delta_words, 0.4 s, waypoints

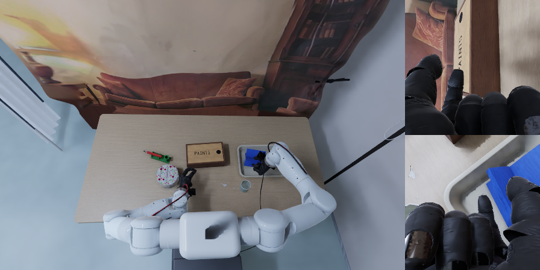R 313 1296 553, -27 60 75, 15 -75 65, 34, tips 5 -128 190, 5 -169 193, -6 -135 119, 4 -134 105, 26 -135 103. L -52 1277 491, 58 -27 77, -36 77 53, 24, tips 17 135 190, 19 170 187, -2 143 106, 14 142 90, 39 133 86. Camera 1410, 0 87 50, 100 0 0

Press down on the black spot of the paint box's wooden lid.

R left 61 up 12 away 21 tipaway 5 ccw 2 tipright 3 open 12t496504502i498495503m500500500 L down 5 away 16 tipnear 9 ccw 4 tipright 3 close 2t501501500i500499500
